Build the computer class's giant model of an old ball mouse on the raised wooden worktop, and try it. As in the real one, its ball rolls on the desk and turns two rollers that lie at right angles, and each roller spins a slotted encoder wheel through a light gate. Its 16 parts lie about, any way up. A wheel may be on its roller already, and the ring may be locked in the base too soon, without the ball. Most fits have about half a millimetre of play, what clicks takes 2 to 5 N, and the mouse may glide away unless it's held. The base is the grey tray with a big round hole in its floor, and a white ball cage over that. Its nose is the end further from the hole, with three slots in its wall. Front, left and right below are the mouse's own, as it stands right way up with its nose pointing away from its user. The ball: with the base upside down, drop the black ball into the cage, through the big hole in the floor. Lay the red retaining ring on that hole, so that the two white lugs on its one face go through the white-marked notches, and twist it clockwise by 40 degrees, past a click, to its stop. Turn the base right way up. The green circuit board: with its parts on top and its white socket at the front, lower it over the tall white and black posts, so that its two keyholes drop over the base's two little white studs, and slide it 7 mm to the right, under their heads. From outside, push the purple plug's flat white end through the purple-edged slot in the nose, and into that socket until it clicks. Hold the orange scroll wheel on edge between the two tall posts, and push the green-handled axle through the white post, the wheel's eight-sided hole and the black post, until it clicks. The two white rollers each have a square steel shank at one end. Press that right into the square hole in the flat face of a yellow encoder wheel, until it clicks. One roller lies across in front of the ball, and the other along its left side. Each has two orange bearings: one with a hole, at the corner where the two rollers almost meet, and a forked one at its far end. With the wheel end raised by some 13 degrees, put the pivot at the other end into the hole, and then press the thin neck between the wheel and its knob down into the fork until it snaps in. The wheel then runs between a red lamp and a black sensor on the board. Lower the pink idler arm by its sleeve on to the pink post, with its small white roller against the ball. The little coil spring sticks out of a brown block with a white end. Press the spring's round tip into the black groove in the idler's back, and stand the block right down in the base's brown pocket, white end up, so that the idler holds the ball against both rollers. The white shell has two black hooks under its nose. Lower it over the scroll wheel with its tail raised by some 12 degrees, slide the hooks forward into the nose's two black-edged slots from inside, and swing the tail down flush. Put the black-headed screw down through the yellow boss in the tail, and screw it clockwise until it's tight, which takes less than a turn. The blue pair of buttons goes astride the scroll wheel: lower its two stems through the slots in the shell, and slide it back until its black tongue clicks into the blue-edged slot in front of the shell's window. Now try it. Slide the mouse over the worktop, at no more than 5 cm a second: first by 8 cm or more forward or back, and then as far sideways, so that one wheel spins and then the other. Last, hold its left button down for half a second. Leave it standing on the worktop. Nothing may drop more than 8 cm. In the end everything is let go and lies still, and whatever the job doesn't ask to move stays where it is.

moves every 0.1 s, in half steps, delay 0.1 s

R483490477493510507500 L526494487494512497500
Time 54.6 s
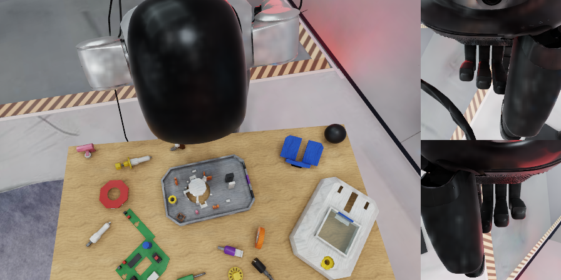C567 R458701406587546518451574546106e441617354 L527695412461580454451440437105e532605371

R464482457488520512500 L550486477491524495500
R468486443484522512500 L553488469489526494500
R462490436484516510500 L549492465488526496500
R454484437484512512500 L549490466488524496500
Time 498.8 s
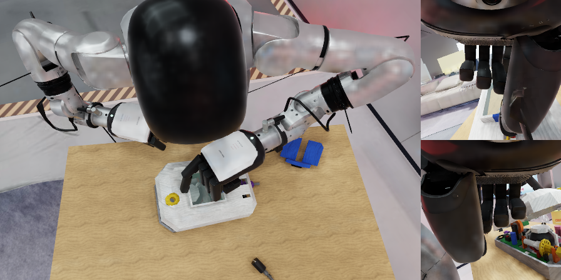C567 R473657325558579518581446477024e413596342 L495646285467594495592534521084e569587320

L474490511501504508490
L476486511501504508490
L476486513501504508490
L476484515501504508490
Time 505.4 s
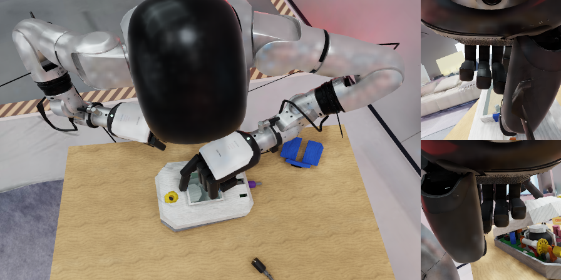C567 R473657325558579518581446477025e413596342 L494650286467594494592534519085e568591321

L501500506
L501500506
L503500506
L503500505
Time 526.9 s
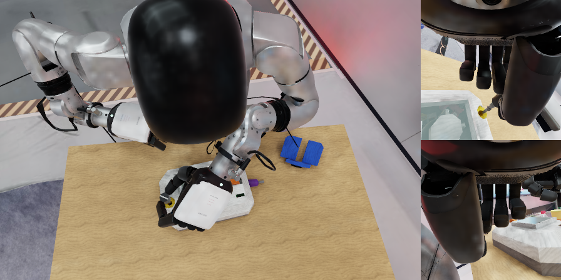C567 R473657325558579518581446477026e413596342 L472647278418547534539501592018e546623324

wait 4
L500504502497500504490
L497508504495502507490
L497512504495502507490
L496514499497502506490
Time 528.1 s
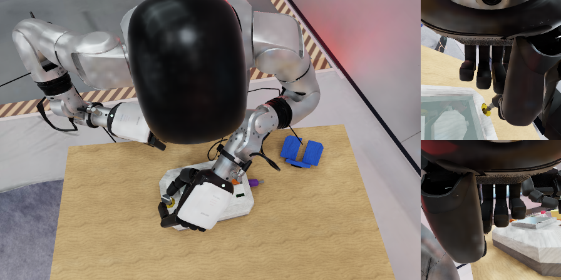C567 R473657325558579518581446477026e413596342 L472652278417545532538504592018e547623328

L498518502
L498518502
L497518504
L499524504
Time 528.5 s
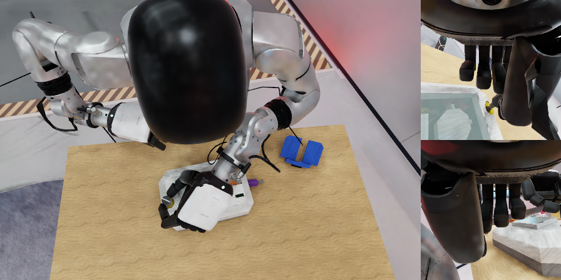C567 R473657325558579518581446477026e413596342 L472654278416545532539506592018e547623329

L501524506
L505530507506498497490
L507536509509498495490
L509536509509498493490
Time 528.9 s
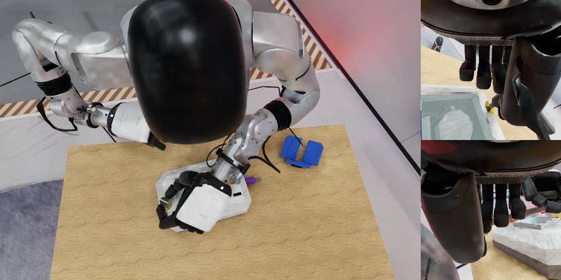C567 R473657325558579518581446477026e413596342 L470654277416544532539509592018e547623329

L511534510511498493490
L510532512511498493490
L512532512511498493490
L512532512511498491490
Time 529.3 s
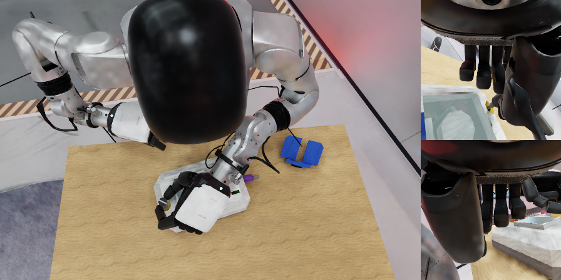C567 R473657325558579518581446477026e413596342 L470654277415543531539511591018e547623329

L512530512511498491490
L512532512511498491490
L512530512511498493490
L512530512511498493490
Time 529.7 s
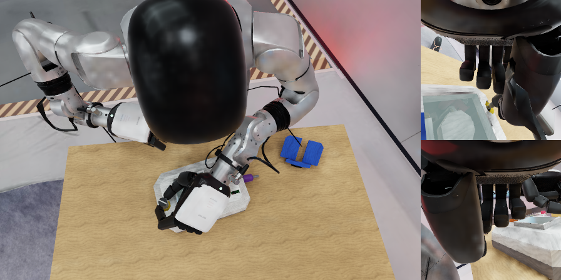C567 R473657325558579518581446477026e413596342 L470654277415543531539510591018e547623329

L512530512511498491490
L512532512511498491490
L512532512511498491490
L511526510509498493490
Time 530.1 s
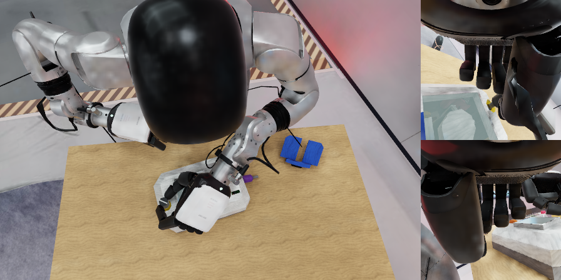C567 R473657325558579518581446477026e413596342 L471656277416544532539508592018e547623329

L503508506
L501506506
L501506506
L501504506
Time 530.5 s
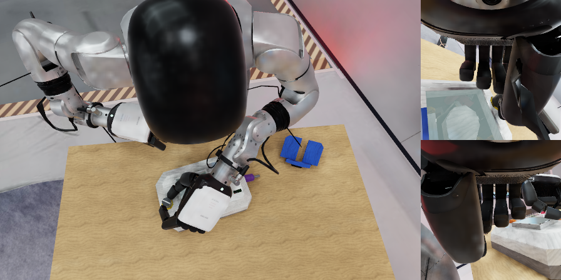C567 R473657325558579518581446477026e413596342 L471657277416545532538506592018e547623329

L501504504
L501504504
L501504504
L502504502
L502504502
L502502502
L500502502
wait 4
L500502502500500500514
hold
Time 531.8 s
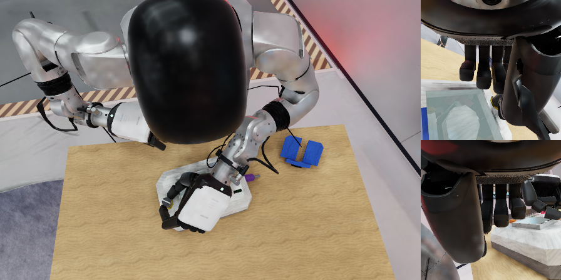C567 R473657325558579518581446477026e413596342 L471658278416545532538505592018e547623329

L500502500500500500525
Re495498491 L497494495497500504517
Re495498491 L495488491495500503511
L497488494495500503506
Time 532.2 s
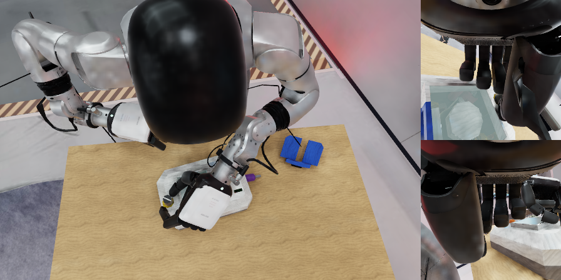C567 R473657325558579518581446477026e413596342 L472659279417545534539502592030e547623330

L497490494495500503506
L497490494495500503505
L499478492496498501505
L503464490496498501505
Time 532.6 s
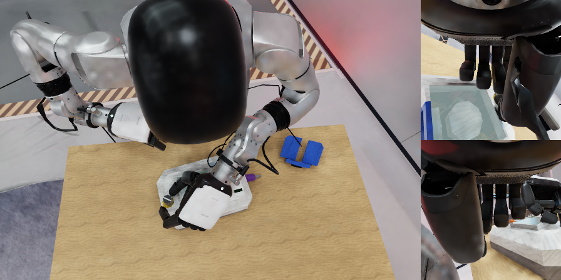C567 R473657325558579518581446477026e412596341 L472659279417545534539503592031e548622330

L511454495494506499505
L519448497490514499505
Re492496483 L523456505486528496500
Re491494481 L523462511484538498500
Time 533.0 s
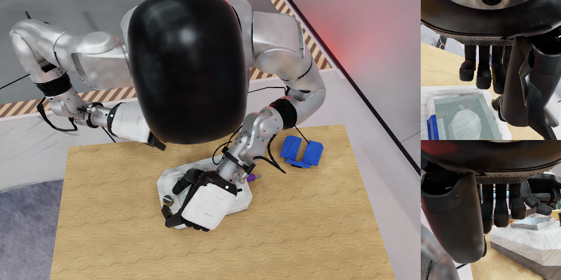C567 R473657325558579518581446477026e412596341 L475654279420548537543503590031e551620328

L520468517482542498496
L520472517482542498500
L520476517480542497495
L520480517480542497500
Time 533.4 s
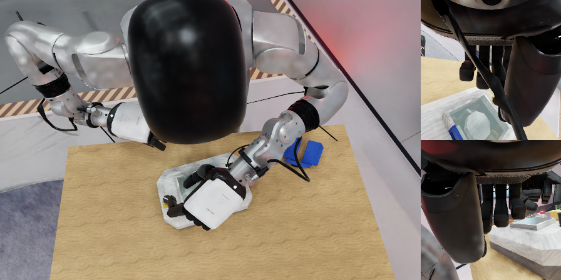C567 R473657325558579518581446476026e411595339 L480651283433555551564508576032e558613326

L518482519478542497491
L519484521478540497493
Re494498485 L519488523476540497490
Re494496483 L517492523477538495493
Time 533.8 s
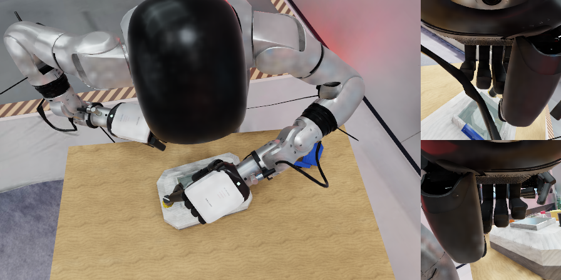C567 R473657325558579518581446477026e411595339 L484650288450563559582513556021e562607323

L515494520475538494492
L515498520475538494495
L517502523475538492500
L517504525475536492500
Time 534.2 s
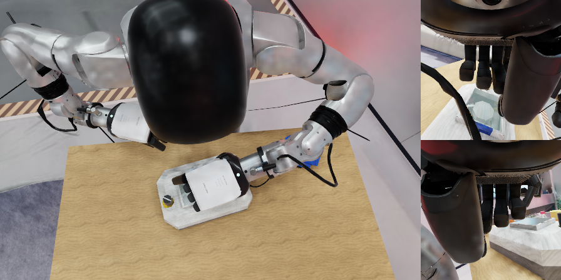C567 R473657325558579517581446477026e410595337 L487650293468573560593514533007e564604321

L517504525475536490500
L515506522475536490500
L513504522475538490500
L515506522477536491500
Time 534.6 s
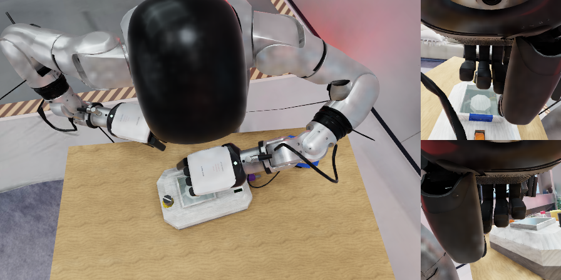C567 R473657325558579517581446477026e410595337 L491652298486584553599510509007e565602320

L515506520477536491500
L516506518479534491500
R495508475509510491500 L514506514481530491500
R491516450518522484500e505544477 L514506512485528492500
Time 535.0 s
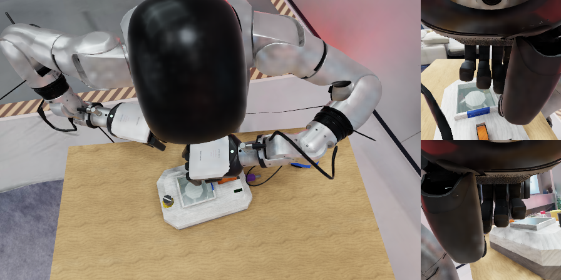C567 R473657325559579518580446476026e410595336 L494655302503591542599503486007e565601318

R491508432524520489500 L509506507489520494500
R494496428525514497500 L507508505494514497500
R497486421520508503500 L504508503496508499500
R501486436512506502500 L500504500e494512501
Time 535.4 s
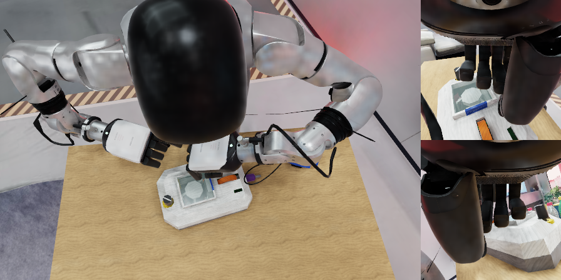C567 R472659314563574521576447462027e410599330 L497657304513593534596496474007e564601317

R503478434509500507500 L496508497e494516503
R506474426508494513500 L495514495
R507464408508490517500 L499520492
R510470431503496510500 L497512495
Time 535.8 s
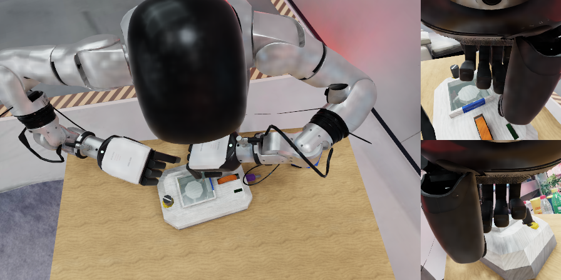C567 R471657304556577529581456460027e408596322 L497659304514593533596496472007e564603318

R510468429502494512500 L500510498504498501500
R509468420503488519500 L502508500
R509468422503486519500 L500506500504498501500
R511470425504488517500 L504508499502498498500
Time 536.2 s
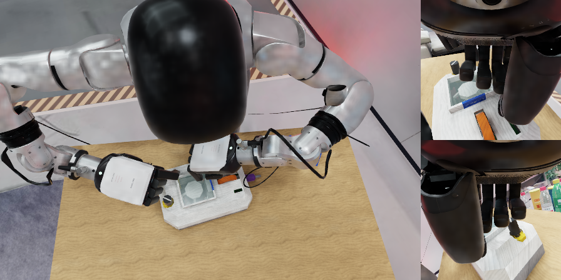C567 R471654294543582538589470465027e410589310 L497661304514593533596495471007e563605318

R508474428504490515500 L506512499
R505480432504488517500 L508514499503496496500
R511482435503492510500 L506512499503496496500
R515480437497492506500e536498463 L506512499505494495500
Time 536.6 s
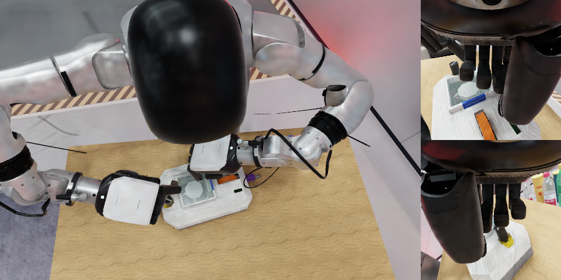C567 R470653288526583549595486473027e418580294 L497661304514594532595496470007e563605318

R514482443497492504500e517514480 L506512501505494495500
R515480448494494499500 L506512501505494497500
R517482448492492499500 L506512499503494496500
R517484452494492499500 L506512499503494496500
